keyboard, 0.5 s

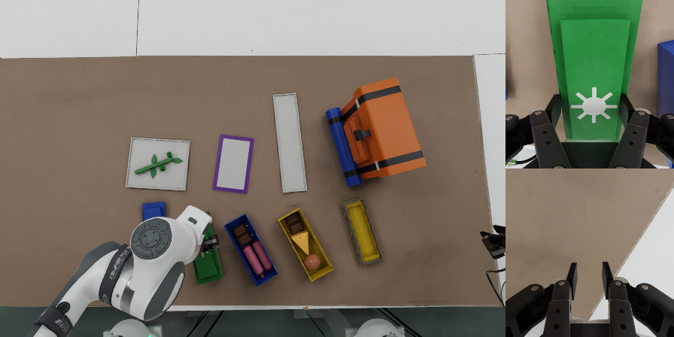R 592 707 -74, 12 99 8, 87 -14 47, 32. L -159 810 -131, 5 98 -21, 97 0 25, 64. Camera 870, -1 99 12, 100 1 0

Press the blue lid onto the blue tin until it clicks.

L> a1 r11 w3
